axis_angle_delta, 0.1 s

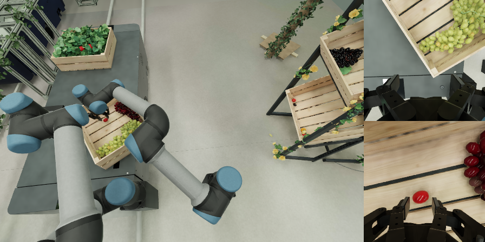R 507 462 56, -1 -1 -100, 29 -96 1, 38. L 243 466 319, -1 -2 -100, -2 -100 2, 85. Camera -117 -38 1027, 48 -3 -87, -10 -99 -2

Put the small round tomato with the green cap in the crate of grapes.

right position: 0.2 -0.5 5.6; rotation: 0.66 -0.65 -0.37 0.4
left position: 0.0 0.0 0.0; rotation: 0.20 -0.98 -0.02 0.1
